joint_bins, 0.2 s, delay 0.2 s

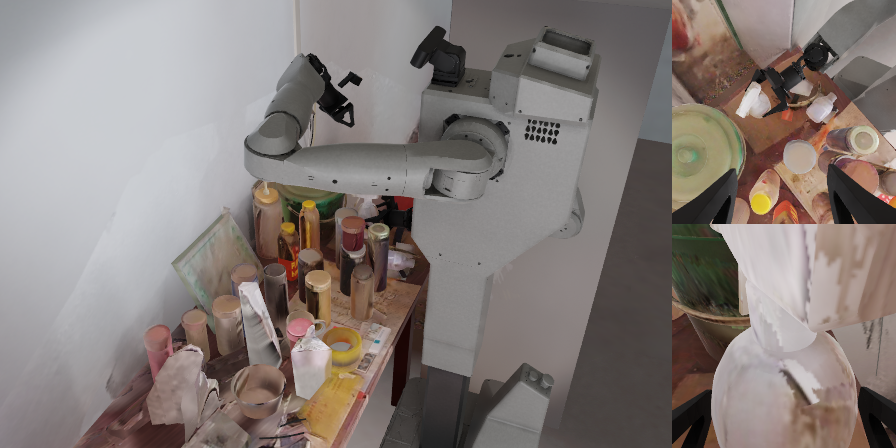R joints 39 -4 -4 112 -7 4 -4, 385 -292 86, 97 -11 -22, -12 -99 0, 90. L joints 96 27 -88 -104 44 32 71, 414 -139 509, -36 -42 -83, -75 66 0, 56. Camera -231 1540 1373, 31 -77 -56, -93 -37 0

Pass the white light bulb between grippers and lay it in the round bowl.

139 129 128 138 128 125 127 240 128 128 128 128 128 128 128 158
